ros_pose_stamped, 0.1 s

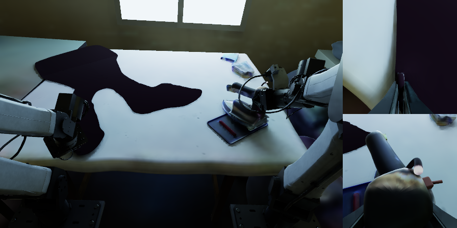R 373 -321 129, 78 24 -58, 29 -96 -1, 49. L 221 335 26, 45 40 -80, 67 -74 0, 9. Camera -219 -2 542, 77 0 -64, 2 -100 2
right_pose: {position: {x: 0.3731, y: -0.3207, z: 0.1286}, orientation: {x: -0.881, y: -0.129, z: -0.451, w: 0.070}}
right_gripper: {position: 0.0488}
left_pose: {position: {x: 0.2205, y: 0.3352, z: 0.0261}, orientation: {x: -0.885, y: -0.340, z: -0.298, w: 0.112}}
left_gripper: {position: 0.0086}

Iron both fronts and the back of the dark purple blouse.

right_pose: {position: {x: 0.3916, y: -0.3192, z: 0.1971}, orientation: {x: -0.884, y: -0.143, z: -0.443, w: 0.045}}
right_gripper: {position: 0.0075}
left_pose: {position: {x: 0.2236, y: 0.3706, z: 0.0337}, orientation: {x: -0.898, y: -0.285, z: -0.317, w: 0.107}}
left_gripper: {position: 0.0000}
